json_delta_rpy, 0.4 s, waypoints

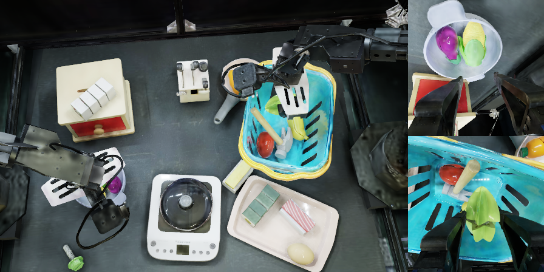R 127 -214 126, 0 2 -100, 100 0 0, 42. L 12 223 96, 25 25 -94, -49 86 10, 45. Camera -264 -16 890, 40 -2 -92, -8 -100 -1

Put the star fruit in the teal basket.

{"right": {"position": {"x": -2.5, "y": -5.8, "z": -44.0}, "rotation": {"roll": -1.2, "pitch": 1.3, "yaw": -1.9}, "grip": 0.60}, "left": {"position": {"x": 0.3, "y": -0.4, "z": 0.7}, "rotation": {"roll": -0.1, "pitch": -0.1, "yaw": 0.2}}}
